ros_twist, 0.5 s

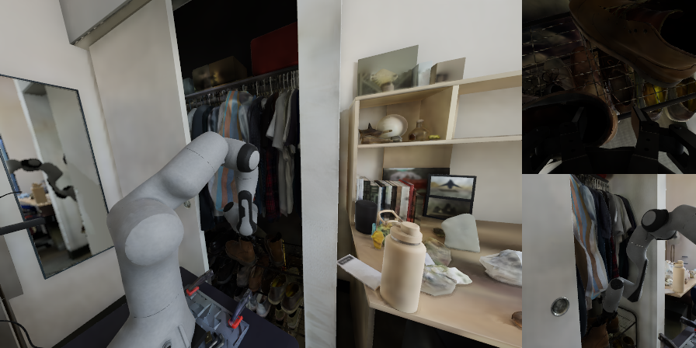R 574 140 -97, 45 -5 -89, -14 -99 -1, 48. Camera -133 -413 494, 84 52 -17, 52 -85 -7

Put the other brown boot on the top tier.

twist: {linear: {x: -0.004, y: 0.000, z: 0.009}, angular: {x: 0.00, y: 0.00, z: 0.00}}
gripper: {position: 0.008}
